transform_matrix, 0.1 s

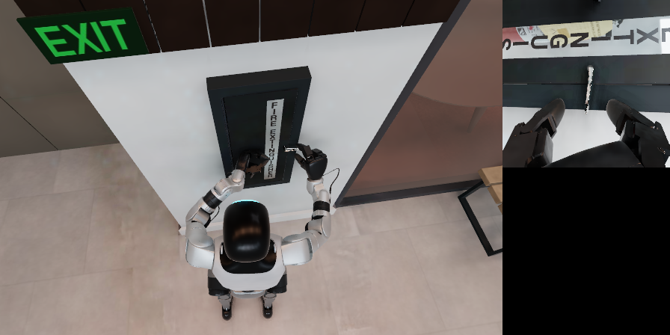R 398 -192 990, 82 56 -13, 13 4 99, 48, tips -14 57 135, -15 115 129, -48 46 59. L 355 -74 991, 9 -99 -11, 100 9 0, 0, tips -1 80 121, 0 86 128, 45 45 60. Camera -199 -20 1946, 48 1 -87, -2 -100 -2
right matrix: -0.556 0.132 0.821 0.398 0.830 0.036 0.556 -0.192 0.044 0.991 -0.130 0.990; gripper: 0.048; thumb: -0.014 0.057 0.135; index: -0.015 0.115 0.129; middle: -0.048 0.046 0.059
left matrix: -0.014 0.996 0.089 0.355 0.113 0.090 -0.989 -0.074 -0.993 -0.004 -0.114 0.991; gripper: 0.000; thumb: -0.001 0.080 0.121; index: 0.000 0.086 0.128; middle: 0.045 0.045 0.060

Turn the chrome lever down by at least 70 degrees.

right matrix: -0.560 0.130 0.818 0.400 0.828 0.036 0.560 -0.189 0.043 0.991 -0.128 0.991; gripper: 0.044; thumb: -0.014 0.056 0.135; index: -0.015 0.116 0.129
left matrix: -0.014 0.996 0.094 0.358 0.112 0.095 -0.989 -0.073 -0.994 -0.003 -0.113 0.991; index: 0.001 0.086 0.128
